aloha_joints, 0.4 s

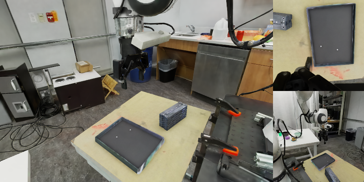R joints -2 5 16 -139 -2 143 23, 473 123 178, 0 0 -100, 11 99 0, 88. Camera 180 489 398, 54 -70 -47, -81 -59 -4
[-0.029, 0.082, 0.280, -2.423, -0.043, 2.498, 0.401, 0.99]

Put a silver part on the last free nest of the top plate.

done
